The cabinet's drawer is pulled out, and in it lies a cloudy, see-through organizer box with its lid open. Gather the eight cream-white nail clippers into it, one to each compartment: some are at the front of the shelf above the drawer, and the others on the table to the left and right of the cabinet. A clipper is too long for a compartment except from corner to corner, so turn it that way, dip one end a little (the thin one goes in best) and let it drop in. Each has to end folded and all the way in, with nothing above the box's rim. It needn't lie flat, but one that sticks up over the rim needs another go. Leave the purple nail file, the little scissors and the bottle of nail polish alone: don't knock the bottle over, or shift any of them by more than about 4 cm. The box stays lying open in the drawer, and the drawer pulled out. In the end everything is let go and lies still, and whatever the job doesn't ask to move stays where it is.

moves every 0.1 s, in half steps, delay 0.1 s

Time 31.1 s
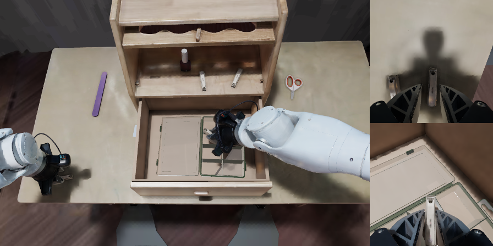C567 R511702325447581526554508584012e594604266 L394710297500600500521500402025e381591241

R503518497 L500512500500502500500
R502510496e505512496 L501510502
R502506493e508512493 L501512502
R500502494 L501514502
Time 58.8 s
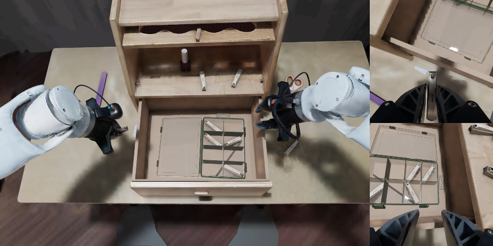C567 R544675327455588517504483598030e609596248 L448676322525594523539512409013e384597248

R534494502499482496500 L574482510506498495490
R521496503497490497500 L544490505
R520500504499490498500 L545492503503500497490
R526504499499482496500 L562490510505496496490
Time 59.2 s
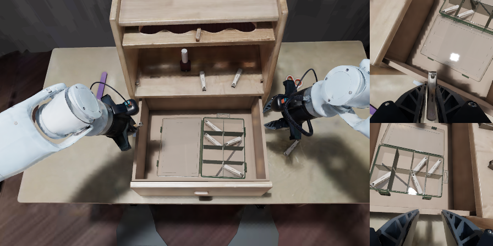C567 R550675327456589510491484598030e608595249 L461674324527593527541514410013e388598254

R534506500498482494500 L577488510506498495490
R518502503499490498500 L544494505
R520506504500490497500e498510504 L545498503503500497490e521486524
R524512497499484496500 L562498510505496496490e531486536
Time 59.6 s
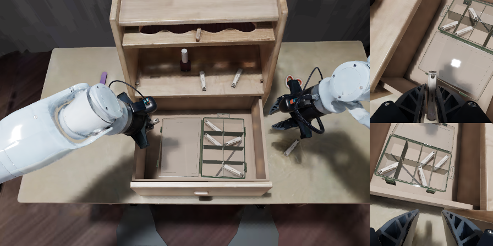C567 R555676327457590505482486597030e608596250 L471674325528591529543515411013e392599260

R527514498497482497500 L570498514507498496490
R517508501497490497500 L538498510
R520514501497490497500 L543504507503498497490
R524520497497482497500 L560506514506496495490e539492535
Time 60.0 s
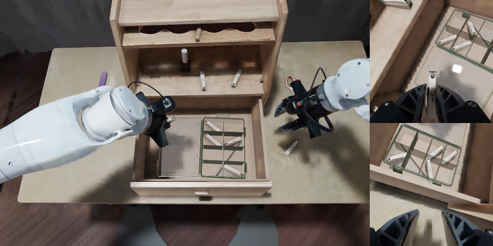C567 R560679326459591498470488594030e607597252 L484675327530589534546518413013e399598267

R531526497496482495500 L574510510505498493490e547490539
R519516497497490497500 L535504510
R519520497499490496500 L539508508505498496490
R523526496499482496500 L556516513506494495490
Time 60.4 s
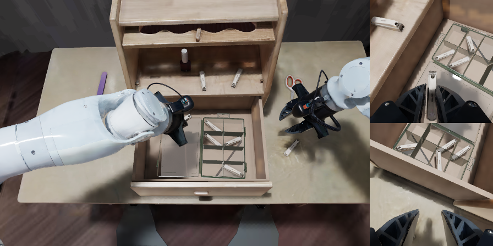C567 R564682325461592494461490592030e605598254 L493677329531587537548519414013e405599272

R527534495496482495500 L570520508505496493490e554504535
R517522498497490497500 L541510507e534486521
R519522497497488497500 L533512511504498499490
R526530496497482497500 L551518516507496496490
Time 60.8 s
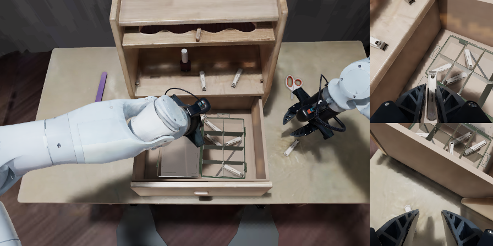C567 R569688325465593488449492586030e603600257 L506681331533585542551521416013e415601278

R530538495498482494500 L569526509506496495490
R519524497498490494500 L539514508
R516522497497490497500 L539514508502498496490
R521530497497484497500 L553520515505496493490
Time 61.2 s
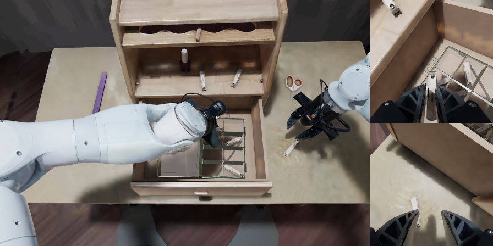C567 R572693324468593484442494581030e601602260 L514685333534583544553522418013e422605281

R527536495496484495500 L563524509505498493490
R519524497497488497500 L539514508
R517518498497490497500 L530508511503498497490
R514516498497490497500e485500516 L532508512505496496490
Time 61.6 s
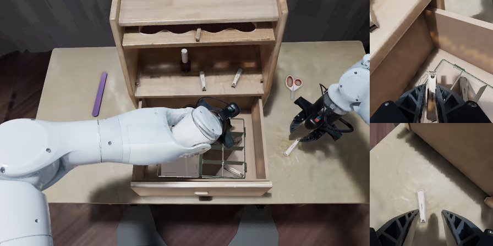C567 R577698323472594479434497575030e598604263 L523689334536581547555522419013e430609283

R514516498497492497500e486498515 L534510505
R513510502500494497500 L525506507503498497490
R508508503502494499500 L521502509
R506508500 L518502506
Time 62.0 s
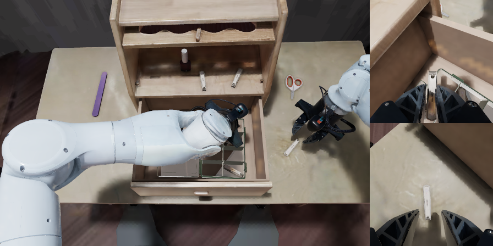C567 R579701323475594477430499571030e595605265 L529692335536579549556523420013e435612284

R506508500499496498500 L515500505
R506508500 L514500507503498497490
R504508499499496498500 L515500505
R507508499499494498500 L517502504
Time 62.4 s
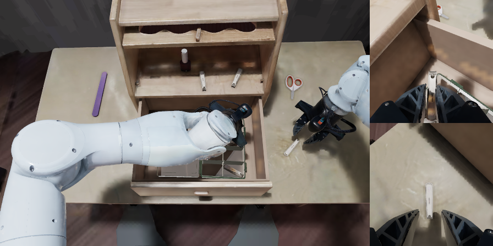C567 R580702323476594475428500569030e594606265 L532693335537579550557523421013e437613284

R503504500 L510498505
L504496505e497510497
L503494503e496508498
L500496503
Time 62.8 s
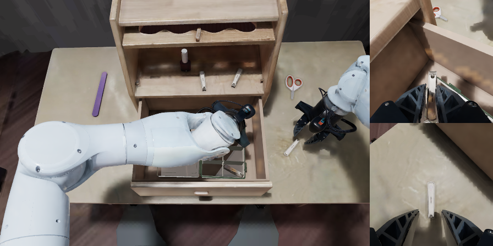C567 R581703323476594475427500569030e594606266 L533693335537579550557523421013e438615284

L500496503
L500496503
L500496503
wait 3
L500516503502498499490
L498532504
L499530498
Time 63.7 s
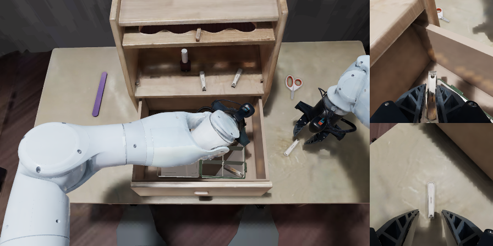C567 R581703323477594475427500569030e594606266 L533695337537578551558523422013e438616284

L500526494
L502524496
L501528492
L500522494
